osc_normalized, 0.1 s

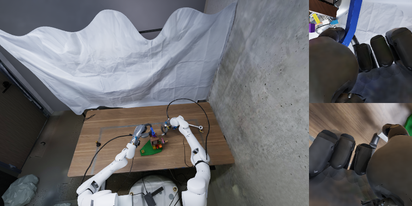R 601 -137 74, -39 -11 -92, -89 -21 40, 10, tips -64 -156 216, -65 -174 217, -31 -144 124, -10 -148 121, 4 -149 111. L 563 -21 252, 34 -81 -48, 93 24 27, 12, tips -46 150 222, -45 170 222, -23 143 133, -4 147 129, 11 154 118. Camera -90 -40 1311, 67 -1 -75, -6 -100 -3

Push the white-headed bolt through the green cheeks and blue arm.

[-0.013, 0.034, -0.006, -0.002, 0.017, -0.002, 1.00, 0.000, 0.000, 0.000, 0.000, 0.000, 0.000, 0.000, 0.000, 0.000, 0.000, 0.000, 0.000, 0.000, 0.000, 0.000, 0.000, 0.000, 0.000, 0.000, 0.000, 0.000, 1.00, 0.000, 0.000, 0.000, 0.000, 0.000, 0.000, 0.000, 0.000, 0.000, 0.000, 0.000, 0.000, 0.000, 0.000, 0.000]
